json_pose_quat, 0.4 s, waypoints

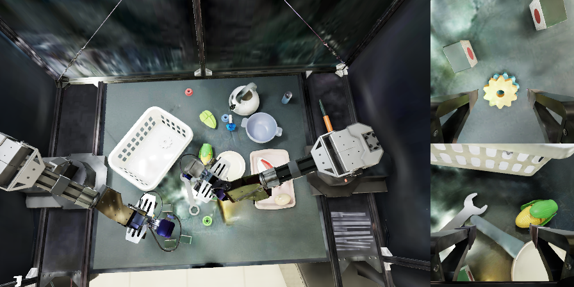R -2 9 87, 44 40 -80, 81 -57 16, 63. L -148 211 45, -1 -2 -100, -94 35 0, 64. Camera -180 -27 1003, 30 -1 -96, -5 -100 0
{"right": {"position": [-0.002, 0.009, 0.087], "rotation": [0.073, -0.832, -0.457, -0.304], "gripper": 0.063}, "left": {"position": [-0.148, 0.211, 0.045], "rotation": [0.009, 0.569, -0.822, 0.005], "gripper": 0.064}}

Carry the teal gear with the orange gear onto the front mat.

{"left": {"position": [-0.146, 0.217, 0.005], "rotation": [-0.006, 0.570, -0.822, -0.002]}}
